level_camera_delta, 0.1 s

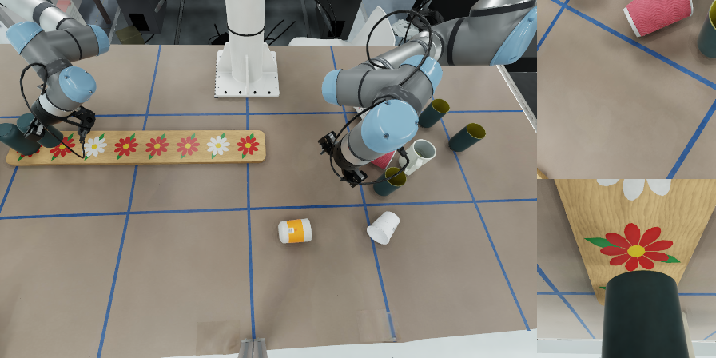R -702 673 467, -81 58 -4, 5 0 -100, 68. L 211 612 323, -1 97 26, 58 21 -79, 88. Camera 810, 4 91 41, 100 -5 0

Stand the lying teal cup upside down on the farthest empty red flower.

R498500502500500501459 L500500500500500500499
